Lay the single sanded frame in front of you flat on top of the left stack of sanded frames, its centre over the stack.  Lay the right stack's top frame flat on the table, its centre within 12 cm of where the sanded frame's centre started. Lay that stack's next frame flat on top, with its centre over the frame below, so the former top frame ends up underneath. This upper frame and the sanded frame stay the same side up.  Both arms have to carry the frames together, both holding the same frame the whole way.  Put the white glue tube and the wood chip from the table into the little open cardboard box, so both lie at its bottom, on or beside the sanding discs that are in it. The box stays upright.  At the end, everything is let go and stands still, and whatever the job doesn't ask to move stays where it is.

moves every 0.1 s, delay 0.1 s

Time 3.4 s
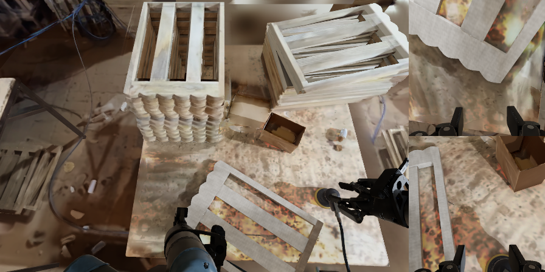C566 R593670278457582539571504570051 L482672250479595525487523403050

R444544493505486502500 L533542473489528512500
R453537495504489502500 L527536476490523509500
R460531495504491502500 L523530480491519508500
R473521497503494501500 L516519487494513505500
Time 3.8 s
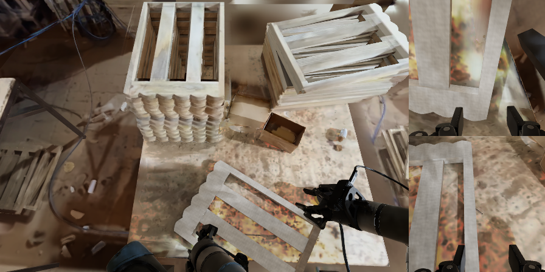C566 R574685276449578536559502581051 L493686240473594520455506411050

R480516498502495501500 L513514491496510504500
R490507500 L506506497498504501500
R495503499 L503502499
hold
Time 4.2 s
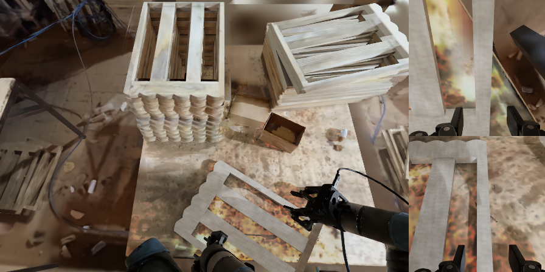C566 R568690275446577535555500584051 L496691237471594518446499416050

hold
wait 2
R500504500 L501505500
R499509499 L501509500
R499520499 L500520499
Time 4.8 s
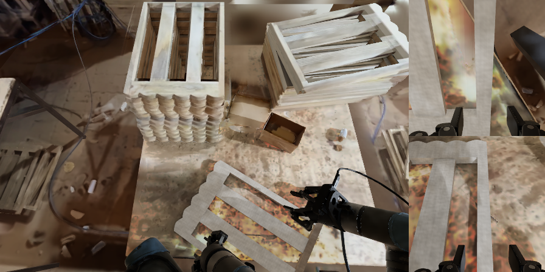C566 R568691275446577535555500584051 L497691238472594518446500416050

R500527499 L500527498
R501528500 L499529498
R501523500 L500523499
R501515500 L499516499
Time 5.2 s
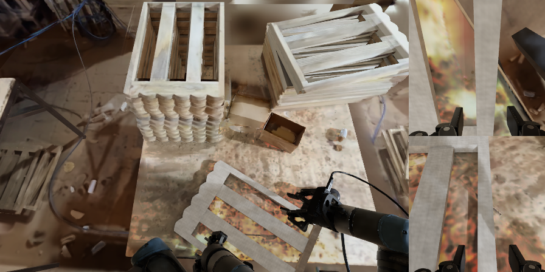C566 R567700275446577535555501584051 L497701237472594518446500416050

R501511499 L499511499
R501506499 L499506499
R501504500 L499503500
hold
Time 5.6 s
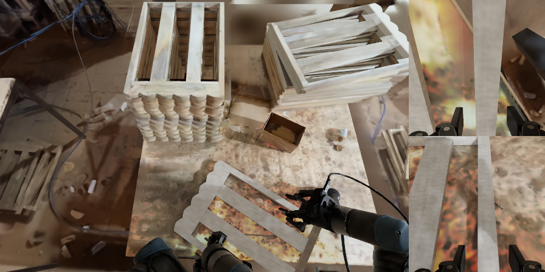C566 R567702274446577535555501584051 L497703237472594518446500416050

hold
hold
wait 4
R500500500500500500460 L500500500500500500460
R500500500500500500460 L500500500500500500460
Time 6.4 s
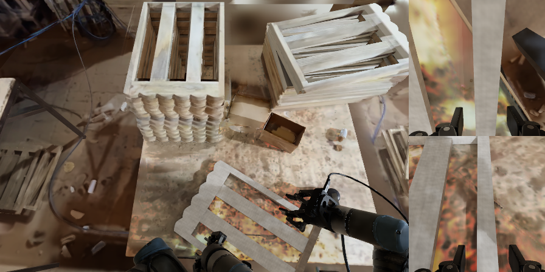C566 R568703275446577535555500584049 L497704237472594518446500416050

R500500500500500500460 L500500500500500500460
R500500500500500500468 L500500500500500500466
R500500500500500500478 L501500500500500500478
R500500500500500500478 L501500500500500500478
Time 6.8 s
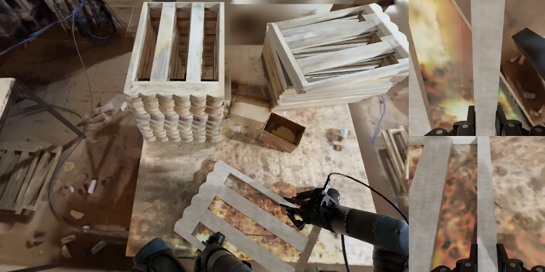C566 R568703275446577535555500584023 L497704237472594518446499416023

R500495500500500500478 L500495500500500500478
R500489499 L500489500
R500476499500501500490 L499476501501501500490
R500467499501502500490 L498468503501502500490
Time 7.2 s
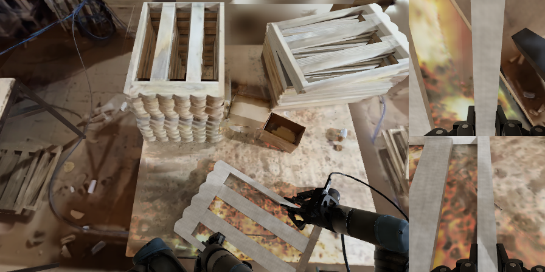C566 R568699274446577534555501584023 L497700237472594518446499416023

R500452497501504500490 L496453507501504500490
R500444495501506500490 L494444509500506500490
R499434494500508501490 L492434512500507500490
R498431494500508501490 L491431514500508500490
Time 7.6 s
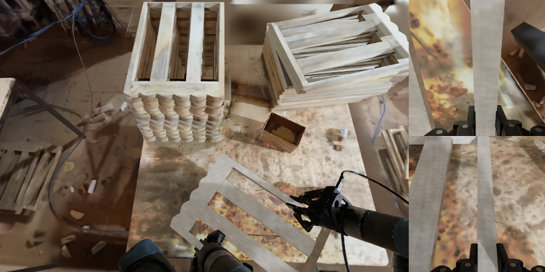C566 R568681273449577538560500580023 L495682240473594520440499420023

R498428495500509501490 L490430518500509500490
R497429496500509500490 L489431521500509500490
R495431499500510500490 L487433526500510500490
R493434502500510501490 L485435529501510500490
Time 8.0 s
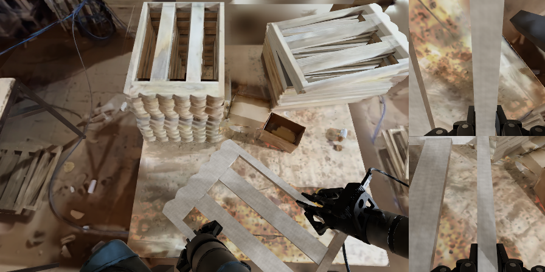C566 R567659271453577543568500574023 L491660246475594522433499426023

R490438507501511501490 L483438536501511500490
R488441511501511501490 L483442541501511500490
R486448518501511500490 L481449548500511500490
R484453521500511500490 L480454552500511500490
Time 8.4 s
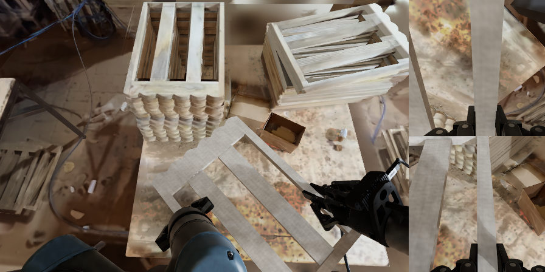C566 R564637274459577549577500564023 L485638259478594526423500436023

R481463527500511500490 L478463558500511500490
R480469531500512500490 L478468562500511500490
R479477535500511500490 L478477565500511500490
R478481538500511500490 L478481567500510500490
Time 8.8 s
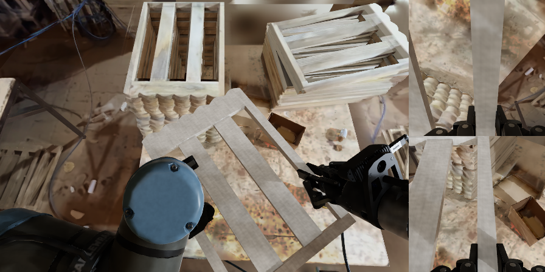C566 R556623285468577555586500551023 L476624283482594528414499449023

R478487541500510500490 L479487568500510500490
R477490542500510501490 L479490569500510500490
R478494544500510501490 L480493569501510500490
R478495544500509500490 L481495569501509500490
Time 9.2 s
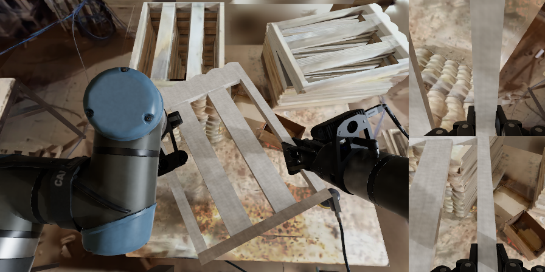C566 R547619300474577558592501540023 L468620308486594530408499460023

R478497546501509500490 L482497570500509500490
R478499547501509500490 L482499571500509500490
R478501548500509500490 L483500571500509500490
R479501548500509500490 L484501570501508500490
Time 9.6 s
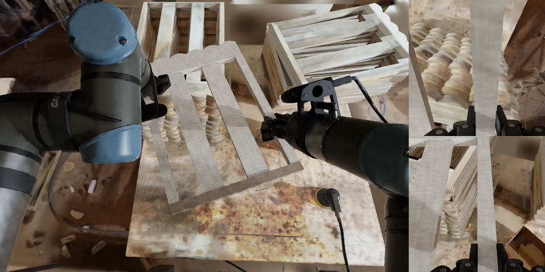C566 R540619314480577561595500530023 L462620330489594532405499470023

R479502548500509500490 L485502570500508500490
R478503548500509500490 L485503571500508500490
R478503550500508500490 L485503571500508500490
R478504550500508500490 L485504571500508500490
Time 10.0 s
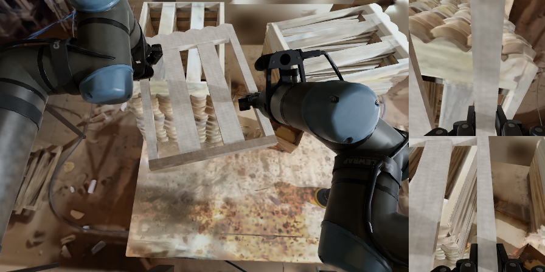C566 R530620334488577563598500519023 L455621359493594533402499481023

R478505550501508500490 L486504571500508499490
R478505550500509500490 L487505571500508500490
R478506551500508500490 L487505570500508500490
R478506551500508500490 L487506571501508500490
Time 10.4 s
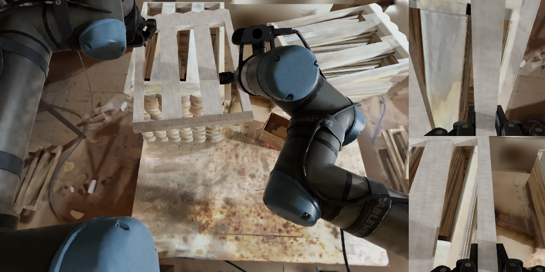C566 R522622352494577563600500508023 L449623385496594533400499491023

R480506549501508500490 L489505567500508499490
R481506545500507500490 L490505562500507500490
R486504536500506500490 L492504548500505500490
R489503528500504500490 L494504537500504500490
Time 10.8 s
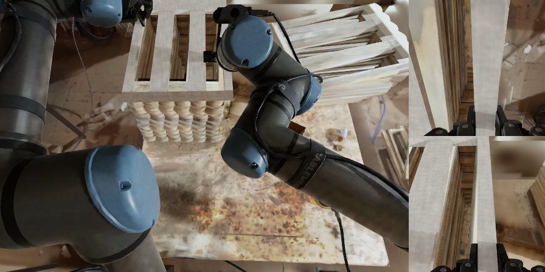C566 R514624368500577564600500500023 L445626408500594533400500500023

R493502517 L496502523
R495501512500502500490 L497500516500502500490
R499501505 L498500507
R500500502 L499499503
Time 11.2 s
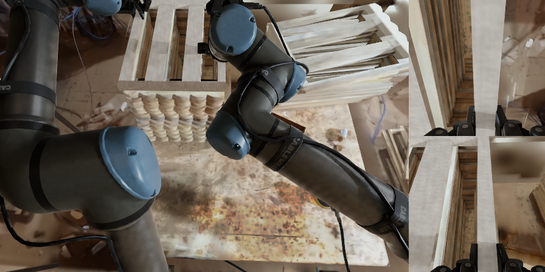C566 R512625373502577564600500497023 L444626414501594533400500503023

hold
R501498501
R501498501
R501498501
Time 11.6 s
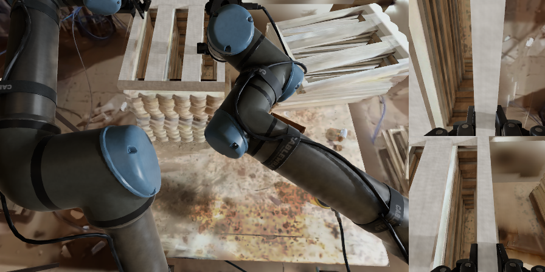C566 R512625373502577564600500497023 L444627414501594533400500503023

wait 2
R500503500 L499502500
R500507500 L499506500
R500510500 L500509500
R500508500 L500508500
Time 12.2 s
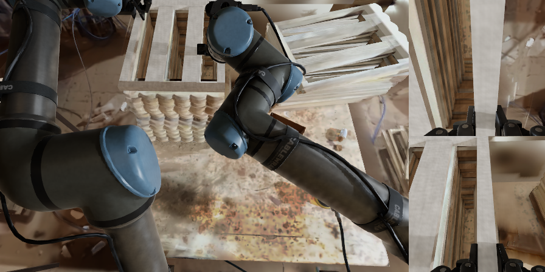C566 R512627373502577564600500497023 L444629414501594533400500503023

R500505500 L500505500
R500504500 L500503500
hold
hold
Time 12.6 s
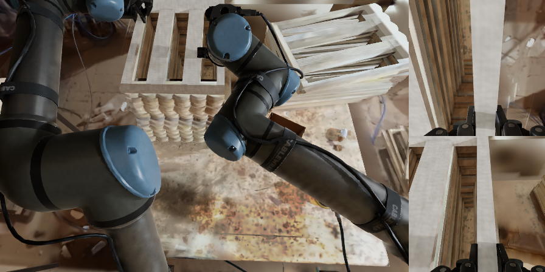C566 R512629373502577564600500497023 L444631415501594533400500503023

R501498499 L500498499
R501498499 L500498499
hold
hold
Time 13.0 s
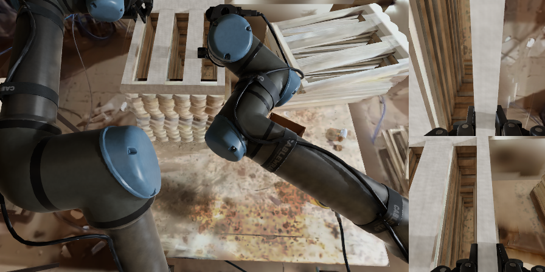C566 R512629373502577564600500497023 L444631414501594533400500503023

hold
hold
R500499500500500500540 L499499500500500500526
R500499500500500500540 L499499500500500500526
R500499500500500500540 L499499500500500500526
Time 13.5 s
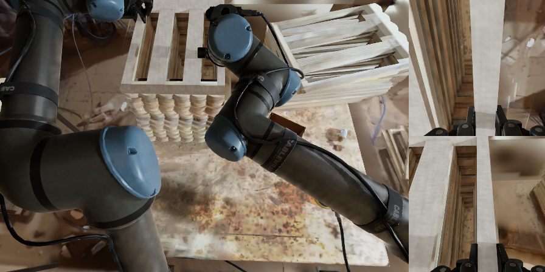C566 R512629373502577564600500497034 L444631414501594533400500503030

R499500500500500500540 L500500500500500500518
R500493500500500500540 L501493500500500500505
R500487500500500500530 L501487500
R511480503499499500518 L510477497
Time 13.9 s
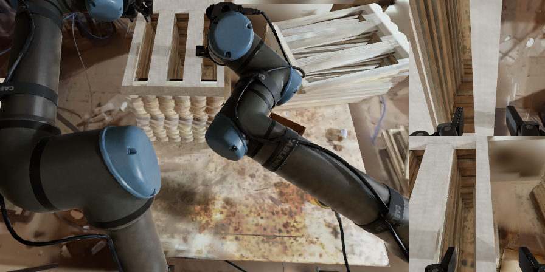C566 R513626373502577564600500497082 L444628414501594533400500503049

R522477505499499500505 L520474495501499500500
R546483510497498499500 L540479490502498501500
R561490512496497499500 L552485487502496501500
R572500515494496499500 L561495484502496501500
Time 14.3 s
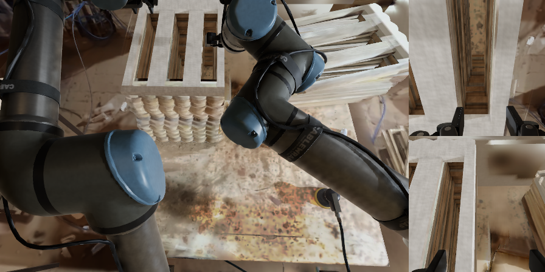C566 R526620377501579562600499499088 L456620412499594535400499500049

R571502514495496499500 L560498484502496500500
R571505515495497499500 L560501483502497500500
R571506515495497499500 L561501483502496500500
R571506515495496499500 L561502484502496500500
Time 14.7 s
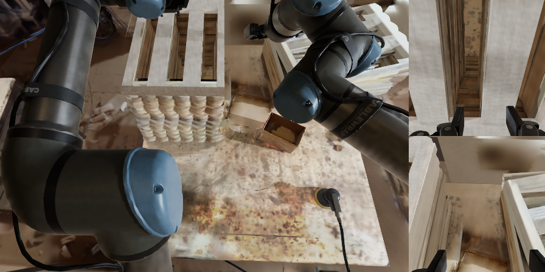C566 R549621382500582557600498503088 L475620407498593537400499496049

R571506515495496499500 L561502484502496500500
R571506515495496500500 L560502484502496500500
R571506515495496500500 L560502483502496501500
R571507514495496500500 L561503483503496501500
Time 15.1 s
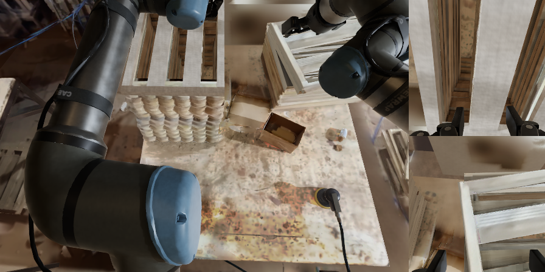C566 R579623389497586551600498508088 L500620401495592540401499490049

R571507514495496499500 L561504484503497501500
R571507515495496499500 L561507485502497500500
R571506515495496499500 L560509485502497500500
R571507515495496500500 L561510484502496500500
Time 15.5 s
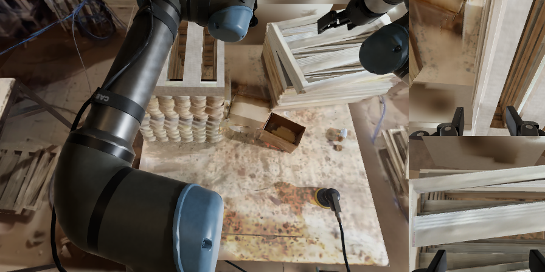C566 R601625394496589546599497513088 L519620396493590543401499486049

R571506515495496500500 L561511484502496500500
R570508515495496500500 L561511484502496500500
R570509515495496500500 L561512484502496500500
R570509515495496500500 L560513484502496500500
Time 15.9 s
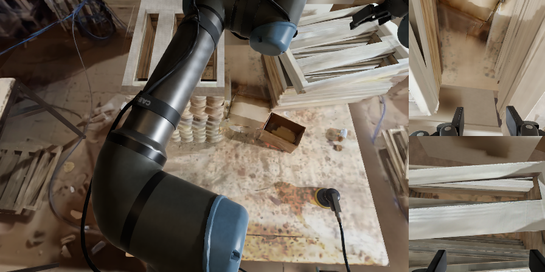C566 R627626399494591541598498518088 L541623390491589545402499481049

R570508516495496500500 L560514485502497500500
R560508514495497500500 L552513487502497501500
R550508511496497500500 L544512489
R533507507497498500500 L529509492501498500500
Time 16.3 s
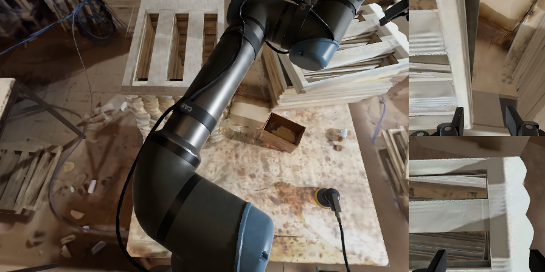C566 R653628405493593535597499522088 L563627385488587548403499477049

R524505505 L521508494
R510504503 L510506497
R505504502 L505505499
R500504501 L501504500
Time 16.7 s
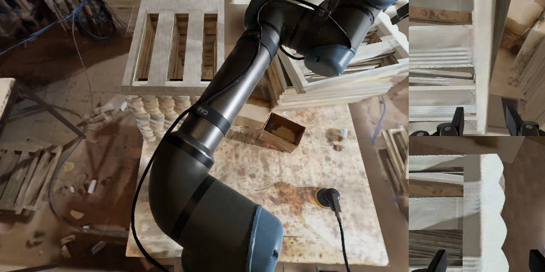C566 R659628407492594534597500523088 L568628383488587548403500476049

R499504501 L501504500
R499503500 L501503500
R499503500
R499502500
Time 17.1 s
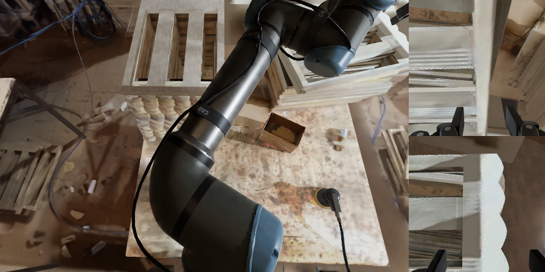C566 R659629407492594534597500523088 L568629383488587548403500476048

R499502500
hold
hold
hold
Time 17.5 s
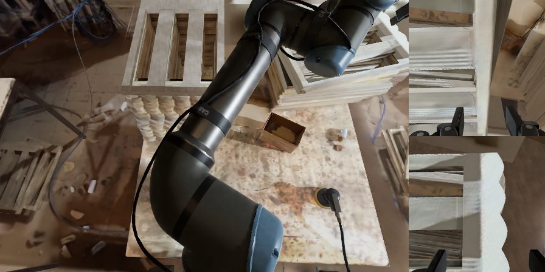C566 R659629407492594533597500523088 L568629383488587548403500476048

R499505501 L500505500
R499509501 L500509500
R499519501 L500519500
R498526501 L500523499
R499525501 L500523499
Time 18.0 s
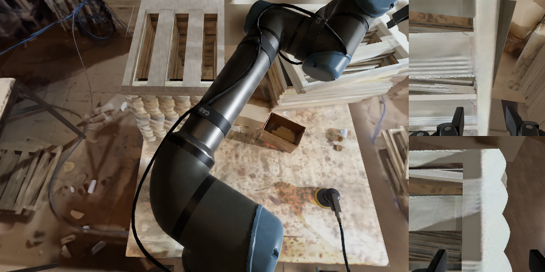C566 R659634407492594533597500523088 L568634383488587548403500476048

R499520501 L500518499
R500514500 L500511500
R500512500 L499508499
R500506500
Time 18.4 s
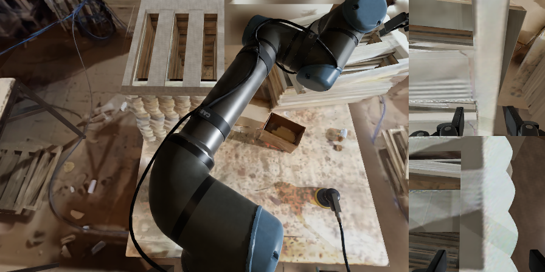C566 R659641407492594533597500523088 L568641383488587548403500476048

R500502500
L500496500
L500496500
L500497500
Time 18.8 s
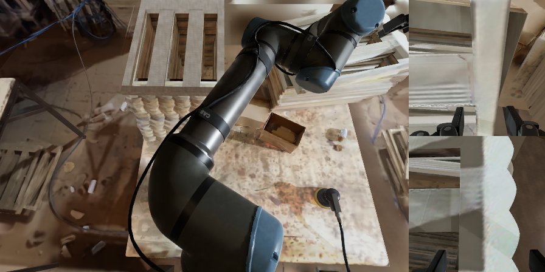C566 R659642407492594533597500523088 L568642383488587548403500476048

hold
hold
hold
hold
